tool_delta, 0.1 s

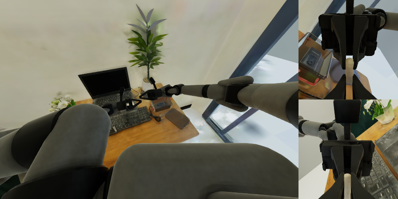R -52 394 404, -95 0 -31, -24 64 73, 7. L -61 414 383, 95 1 32, 25 -65 -72, 7. Base. Camera 569, 0 72 70, 100 0 0

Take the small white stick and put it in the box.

R498501501500499500494 L501501501500500500493
